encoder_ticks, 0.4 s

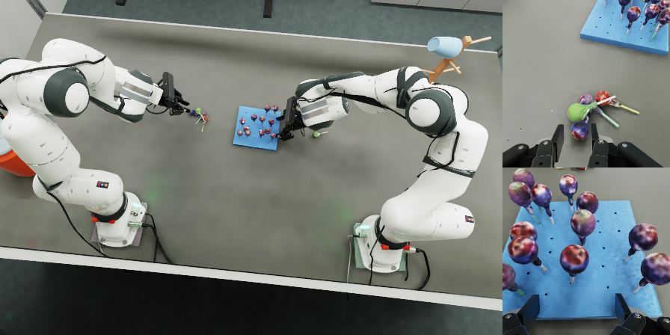R joints -3 42 45 -122 86 175 -142, 432 -82 21, 5 67 -74, 100 -7 1, 84. L joints 0 14 -13 -141 -81 147 137, 473 330 63, 15 -64 -76, -97 -25 2, 34. Camera -200 -5 1206, 34 2 -94, 9 -100 2
2017,2524,2565,665,3027,4034,435,84,2049,2210,1906,445,1126,3716,3609,34

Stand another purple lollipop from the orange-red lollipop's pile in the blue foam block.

2023,2554,2555,677,3028,4038,415,85,2050,2201,1904,431,1106,3731,3633,34
